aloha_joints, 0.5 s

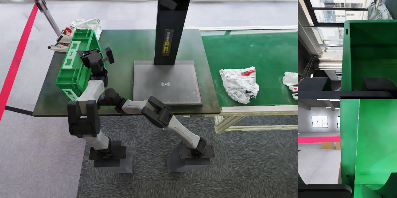R joints 61 148 105 43 -28 0, 269 389 84, 2 100 1, 100 -2 1, 62. L joints 2 94 62 30 -31 89, 469 390 291, 84 55 -2, -2 -1 -100, 15. Camera -140 34 914, 47 -2 -88, -2 -100 1
[0.028, 1.636, 1.083, 0.528, -0.549, 1.560, 0.21, 1.058, 2.585, 1.838, 0.757, -0.495, -0.002, 0.84]

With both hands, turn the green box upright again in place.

[0.028, 1.635, 1.084, 0.510, -0.548, 1.557, 0.00, 1.063, 2.608, 1.865, 0.724, -0.481, 0.001, 0.85]
